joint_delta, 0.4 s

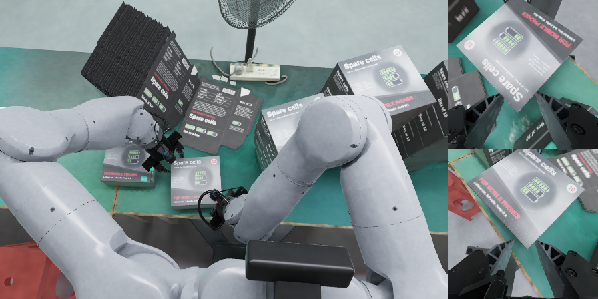R joints -167 109 126 -117 144 -18 -38, 212 104 57, 28 30 -91, 80 -60 5, 37. L joints 165 42 -114 -88 -21 -27 -35, 328 259 54, -17 -34 -92, -79 61 -8, 52. Camera 70 79 960, 33 3 -94, 8 -100 0

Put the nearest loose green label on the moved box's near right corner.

R580465566443529551489499 L427474515460472527447499
